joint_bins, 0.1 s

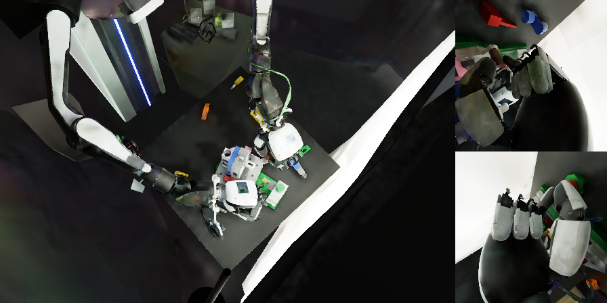R joints -31 -90 111 132 -33 130, 629 -115 33, 15 24 -96, -54 -80 -28, 0, tips 38 85 65, 38 60 69, 22 74 5, 36 74 -9, 47 74 -25. L joints 20 -83 83 -108 -31 146, 551 38 59, -1 -73 -69, 99 9 -11, 14, tips 44 -91 73, 42 -48 75, 28 -73 16, 41 -70 3, 56 -67 -11. Camera 691 -271 1244, -19 19 -96, 70 71 0

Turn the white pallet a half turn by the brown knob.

128 128 128 128 128 128 0 128 128 128 128 128 128 128 128 128 128 128 128 128 128 128 128 128 127 128 128 128 0 128 128 128 128 128 128 128 128 128 128 128 128 128 128 128
